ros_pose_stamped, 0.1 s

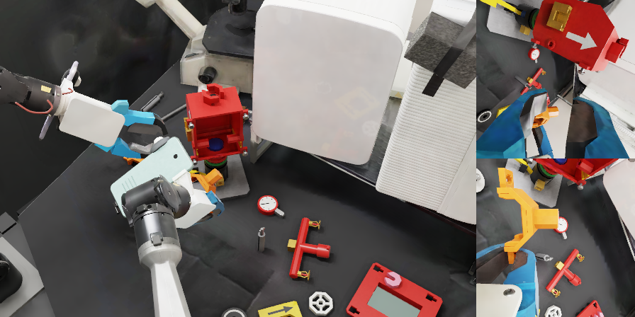R 293 -106 200, 61 9 -79, 74 -43 52, 6. L 329 44 277, 58 -57 -58, 65 -11 75, 31. Camera -191 -482 1119, 53 34 -78, 54 -84 0
right_pose: {position: {x: 0.2927, y: -0.1061, z: 0.2002}, orientation: {x: 0.793, y: 0.516, z: 0.296, w: 0.134}}
right_gripper: {position: 0.0063}
left_pose: {position: {x: 0.3286, y: 0.0437, z: 0.2769}, orientation: {x: 0.738, y: 0.496, z: 0.091, w: 0.448}}
left_gripper: {position: 0.0312}

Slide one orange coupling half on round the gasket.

right_pose: {position: {x: 0.3059, y: -0.1025, z: 0.2151}, orientation: {x: 0.733, y: 0.573, z: 0.331, w: 0.157}}
right_gripper: {position: 0.0000}
left_pose: {position: {x: 0.3227, y: 0.0403, z: 0.2774}, orientation: {x: 0.742, y: 0.498, z: 0.088, w: 0.440}}
left_gripper: {position: 0.0309}
